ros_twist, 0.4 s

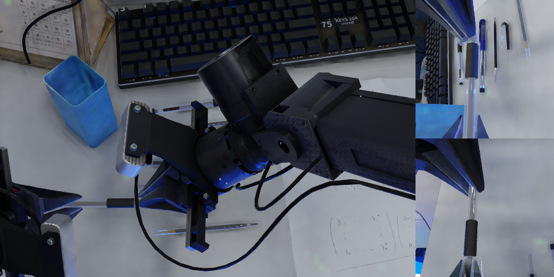R 292 103 104, -7 78 -63, 99 0 -12, 7. L 288 189 98, 57 -66 -49, -64 2 -77, 10. Camera -5 0 715, 52 5 -85, 1 -100 -6

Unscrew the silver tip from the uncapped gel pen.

right_twist: {linear: {x: -0.005, y: -0.003, z: -0.005}, angular: {x: -0.01, y: -0.71, z: -0.03}}
right_gripper: {position: 0.000}
left_twist: {linear: {x: 0.001, y: 0.001, z: -0.001}, angular: {x: 0.02, y: 0.68, z: 0.02}}
left_gripper: {position: 0.000}
